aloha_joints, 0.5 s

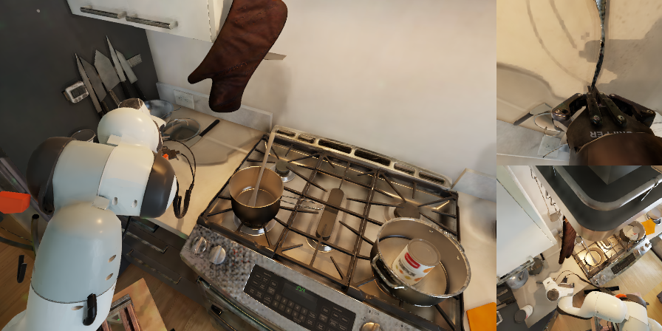R joints 22 32 40 -107 -31 147 4, 349 615 35, 8 28 -96, -96 27 0, 9. Camera 214 -251 788, 40 59 -70, 82 -57 -1
[0.381, 0.566, 0.707, -1.869, -0.544, 2.566, 0.065, 0.10]

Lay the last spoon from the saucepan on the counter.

[0.373, 0.566, 0.712, -1.876, -0.537, 2.568, 0.058, 0.43]
